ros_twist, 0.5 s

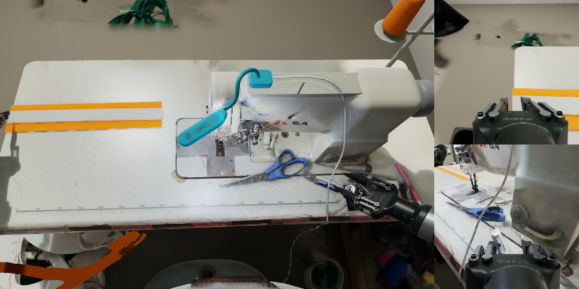R 314 -339 33, 63 61 -48, 69 -72 0, 44. L 533 543 35, 71 4 -70, 6 -100 0, 24. Camera 99 26 756, 41 -6 -91, -5 -100 5

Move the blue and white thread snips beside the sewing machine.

right_twist: {linear: {x: 0.001, y: 0.002, z: -0.002}, angular: {x: 0.00, y: 0.00, z: 0.00}}
right_gripper: {position: 0.043}
left_twist: {linear: {x: 0.000, y: 0.000, z: 0.000}, angular: {x: 0.00, y: 0.00, z: 0.00}}
left_gripper: {position: 0.024}
